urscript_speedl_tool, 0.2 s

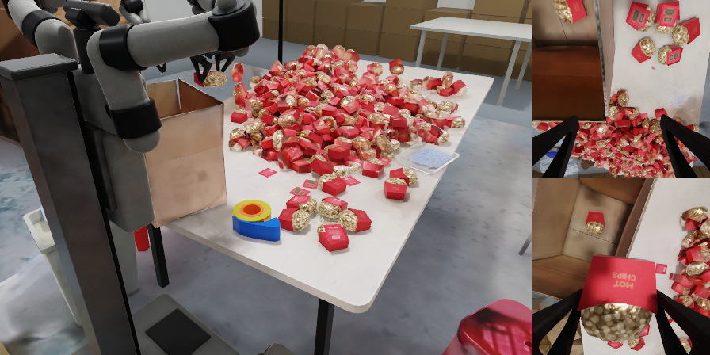R -162 305 1139, -22 96 18, 58 -2 81, 75. L -363 322 1321, 18 98 12, -58 1 82, 89. Camera 705, 0 49 87, 100 0 0

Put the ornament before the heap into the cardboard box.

speedl(in_tool([0.176, -0.182, 0.103, 0.08, -0.16, -0.15]), a=5) # right
rq_move(160) # right
speedl(in_tool([0.000, 0.000, 0.000, 0.00, 0.00, 0.00]), a=5) # left
rq_move(2) # left
